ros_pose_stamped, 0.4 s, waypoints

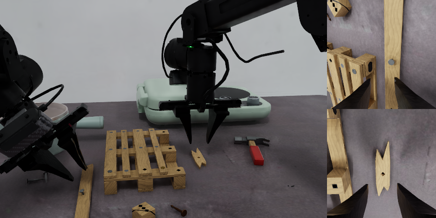R 380 -101 51, 0 0 -100, -1 -100 0, 35. L 277 144 51, 7 -57 -82, -1 82 -57, 28. Camera -227 59 315, 94 -13 -30, -13 -99 0
right_pose: {position: {x: 0.3801, y: -0.1005, z: 0.0512}, orientation: {x: 1.000, y: -0.006, z: -0.001, w: 0.000}}
right_gripper: {position: 0.0352}
left_pose: {position: {x: 0.2771, y: 0.1439, z: 0.0509}, orientation: {x: -0.013, y: 0.953, z: -0.301, w: 0.031}}
left_gripper: {position: 0.0278}

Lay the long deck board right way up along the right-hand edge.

right_pose: {position: {x: 0.3800, y: -0.1005, z: 0.0511}, orientation: {x: 1.000, y: -0.006, z: -0.002, w: 0.000}}
right_gripper: {position: 0.0363}
left_pose: {position: {x: 0.2447, y: 0.1316, z: 0.0562}, orientation: {x: -0.023, y: 0.995, z: -0.060, w: 0.076}}
left_gripper: {position: 0.0383}
